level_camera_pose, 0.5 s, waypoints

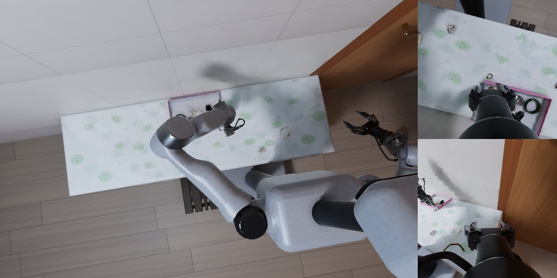R 712 1054 197, -45 62 65, 84 3 54, 88. L 69 1220 180, 0 100 0, -91 0 -41, 42. Camera 1284, 0 100 8, 100 0 0
R678763299455562565584503554088 L517805295500600500409500459042

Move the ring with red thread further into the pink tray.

L519805292499600500408499461043
